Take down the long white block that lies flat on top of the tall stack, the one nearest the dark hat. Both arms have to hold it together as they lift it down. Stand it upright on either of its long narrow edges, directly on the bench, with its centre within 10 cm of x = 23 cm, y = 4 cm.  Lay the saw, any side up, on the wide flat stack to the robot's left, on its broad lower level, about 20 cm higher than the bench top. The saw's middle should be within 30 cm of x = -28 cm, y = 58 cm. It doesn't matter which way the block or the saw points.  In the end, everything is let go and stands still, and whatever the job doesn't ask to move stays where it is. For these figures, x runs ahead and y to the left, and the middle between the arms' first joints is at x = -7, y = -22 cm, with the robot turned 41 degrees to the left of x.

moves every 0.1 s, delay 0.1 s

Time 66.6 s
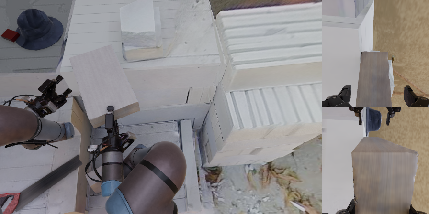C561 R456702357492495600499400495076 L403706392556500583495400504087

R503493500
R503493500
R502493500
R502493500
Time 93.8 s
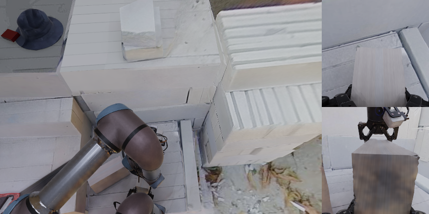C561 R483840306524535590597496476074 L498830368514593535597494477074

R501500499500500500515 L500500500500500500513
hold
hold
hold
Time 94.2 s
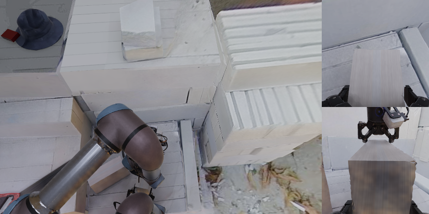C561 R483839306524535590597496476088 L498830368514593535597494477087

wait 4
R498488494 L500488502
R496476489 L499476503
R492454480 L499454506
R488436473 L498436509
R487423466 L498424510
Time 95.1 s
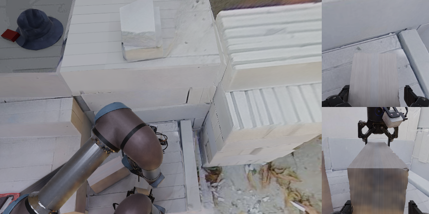C561 R483835303524536590597495476088 L498825369514593535597494477087

R486415463 L497417511
R489433470 L497435508
R493452479 L498454505
R496472488 L498473503
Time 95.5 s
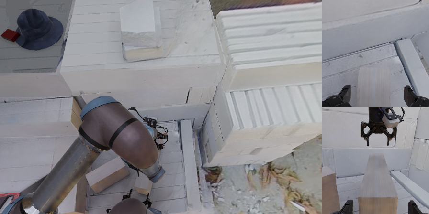C561 R479817295524536590597495476088 L498807371514593535597494477087

R498485495 L499486502
R498492498 L499493501
R498495500 L499496501
R498497500 L499498500
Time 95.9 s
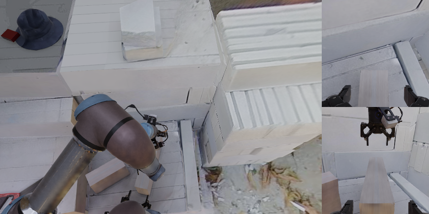C561 R479812293524536590597495476088 L498803372514593535597494477087

L500499500
hold
hold
hold
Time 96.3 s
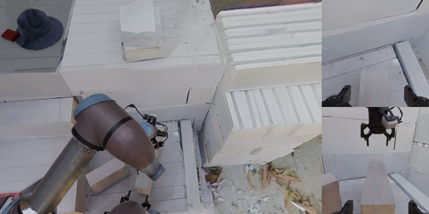C561 R478811293524535590597496476088 L498802372514593535597494477087

hold
hold
hold
hold
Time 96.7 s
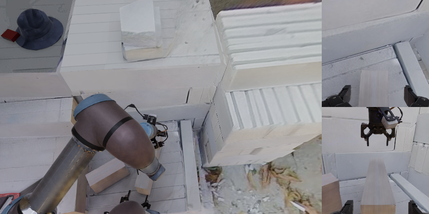C561 R478811293524535590597496476088 L498802372514593535597494477087

R502501500
R502501500
hold
hold
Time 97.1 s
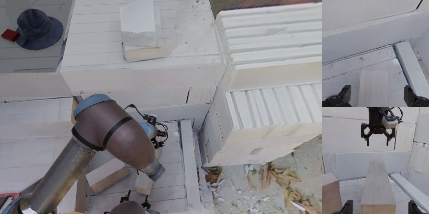C561 R478812293524535590597496476088 L498802372514593535597494477087

hold
hold
hold
hold
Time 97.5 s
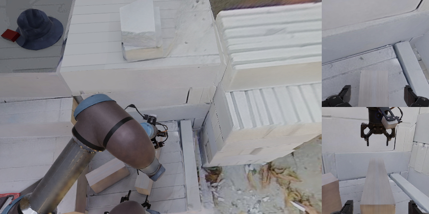C561 R479812293524535590597496476088 L498802372514593535597494477087

done
